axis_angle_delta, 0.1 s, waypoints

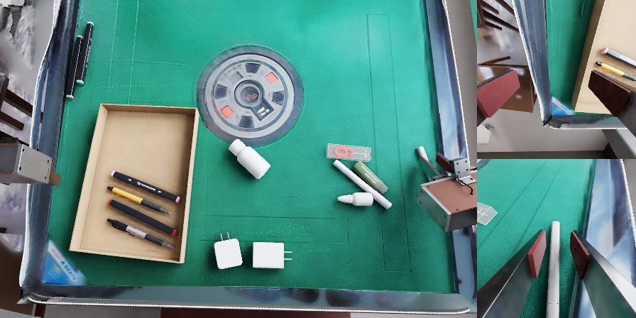R 531 -346 22, 71 20 -68, 27 -96 0, 28. L 467 424 111, 0 1 -100, 0 -100 -1, 84. Camera 350 26 763, 24 3 -97, 2 -100 -2

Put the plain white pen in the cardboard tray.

right position: 0.0 0.1 -0.4; gripper: 0.0
left position: 0.0 0.0 0.0; rotation: -0.20 -0.97 -0.14 0.1
